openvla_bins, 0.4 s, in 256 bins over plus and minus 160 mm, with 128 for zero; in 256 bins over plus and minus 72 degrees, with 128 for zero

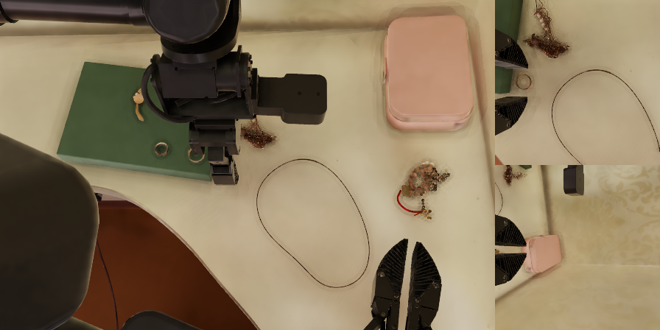R 164 92 671, 24 -77 59, 97 19 -14, 8. L -25 -7 897, 9 37 92, -4 93 -37, 35. Camera 870, -9 -37 -93

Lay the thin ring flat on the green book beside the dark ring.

128 128 128 128 128 128 18 129 131 137 128 128 128 87
